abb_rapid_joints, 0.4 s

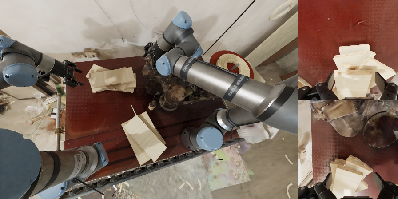R joints -62 -96 -110 -48 108 104, 518 -141 208, 8 40 -91, -95 -25 -19, 88. L joints -72 -96 -113 -69 64 -72, 507 269 151, 1 -46 -89, 100 3 0, 87. Camera 97 5 776, 30 -18 -94, -22 -97 11
T_ROB_R: MoveAbsJ [-61.6,-95.8,-110.1,-47.9,108.2,104.1], vmax, fine, tool0;
T_ROB_R: g_MoveTo 87.6;
T_ROB_L: MoveAbsJ [-71.8,-96.3,-113.1,-69.2,64.0,-71.7], vmax, fine, tool0;
T_ROB_L: g_MoveTo 86.9;

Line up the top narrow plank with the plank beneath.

T_ROB_R: MoveAbsJ [-59.3,-104.1,-109.8,-42.1,113.4,121.3], vmax, fine, tool0;
T_ROB_L: g_MoveTo 87.6;
